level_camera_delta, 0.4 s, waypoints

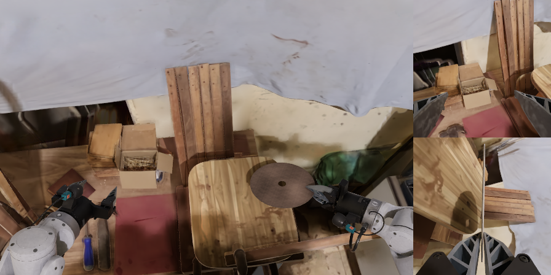R 277 888 341, -77 32 56, -9 -91 40, 2. L -277 823 319, 20 57 80, 97 -2 -23, 83. Camera 974, -1 87 49, 100 1 0

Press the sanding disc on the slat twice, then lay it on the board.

R479512513518486486498
